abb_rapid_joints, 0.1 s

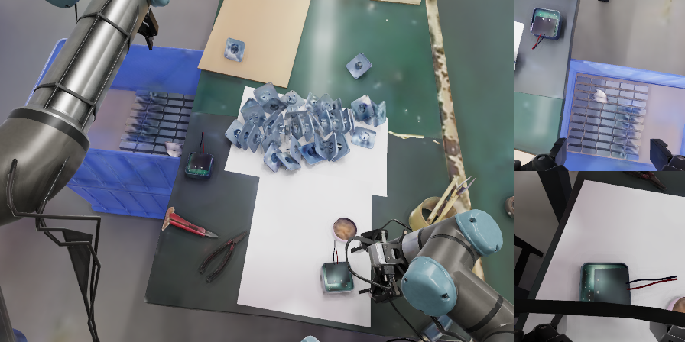R joints 52 -97 139 -113 -74 37, 320 -248 60, -9 41 -91, 98 22 0, 87. L joints 88 -53 54 -91 -90 -12, 750 364 241, 0 0 -100, -17 98 0, 88. Camera 126 -41 902, 44 7 -89, 15 -99 0
T_ROB_R: MoveAbsJ [52.2,-96.8,139.2,-112.9,-74.4,37.2], vmax, fine, tool0;
T_ROB_R: g_MoveTo 87.1;
T_ROB_L: MoveAbsJ [87.8,-52.9,54.4,-91.3,-90.1,-12.0], vmax, fine, tool0;
T_ROB_L: g_MoveTo 87.6;

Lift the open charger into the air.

T_ROB_R: MoveAbsJ [52.0,-97.0,139.6,-113.0,-74.4,37.4], vmax, fine, tool0;
T_ROB_R: g_MoveTo 87.2;
